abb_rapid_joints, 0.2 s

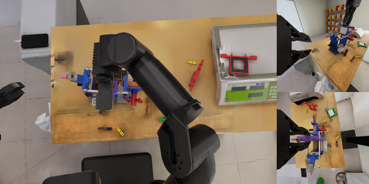R joints 30 -159 -38 -85 -32 -46 67, 447 -112 261, 9 -2 -100, 13 99 -1, 25. L joints -98 100 -90 -124 2 -21 -37, 438 254 219, 59 -57 -57, -41 41 -82, 34. Camera 206 -187 1113, 21 -1 -98, -6 -100 0
T_ROB_R: MoveAbsJ [29.8,-158.9,-37.7,-85.2,-32.2,-46.3,67.2], vmax, fine, tool0;
T_ROB_R: g_MoveTo 25.3;
T_ROB_L: MoveAbsJ [-97.8,99.6,-90.0,-124.2,1.8,-20.8,-37.5], vmax, fine, tool0;
T_ROB_L: g_MoveTo 33.8;

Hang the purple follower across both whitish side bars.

T_ROB_R: MoveAbsJ [31.6,-159.1,-37.7,-83.3,-33.0,-47.6,67.8], vmax, fine, tool0;
T_ROB_R: g_MoveTo 0.0;
T_ROB_L: g_MoveTo 34.5;
